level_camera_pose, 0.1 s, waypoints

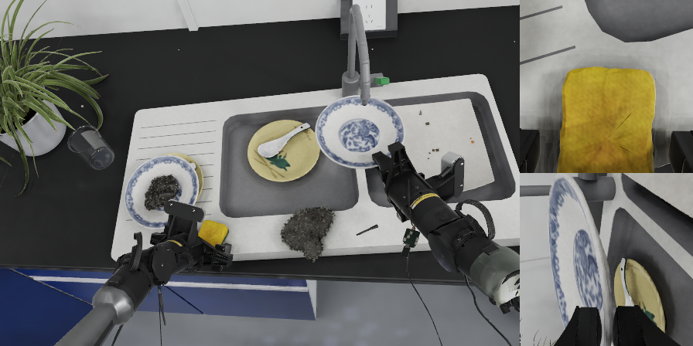R 111 693 394, -34 39 86, 16 92 -36, 5. L -235 789 298, 18 85 49, 94 -1 -34, 69. Camera 855, -14 86 49, 99 16 0
R528673348466539586516592464005 L441697324518585549594499466069

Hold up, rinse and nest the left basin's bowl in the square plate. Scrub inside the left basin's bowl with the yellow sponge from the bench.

R528673350466537586516593466000 L440694325516586548594503465070
